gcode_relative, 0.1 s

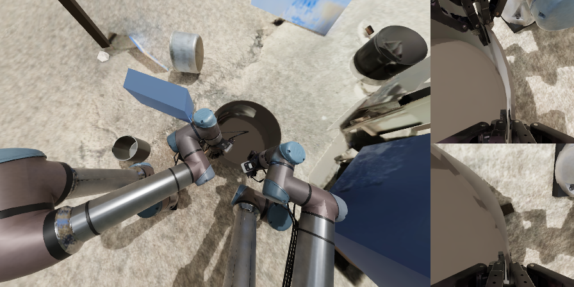R 220 -170 152, -6 30 -95, -99 8 9, 4. L 268 -30 158, -26 -22 -94, -82 57 9, 4. Camera 152 -31 837, 25 5 -97, 6 -100 -4

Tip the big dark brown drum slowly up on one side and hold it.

T1 G91 G1 X0.5 Y-0.1 Z1.4 A0.1 B0.2 C0.0 S0.0
T2 G91 G1 X0.5 Y-0.1 Z1.3 A0.1 B0.1 C0.0 S0.1
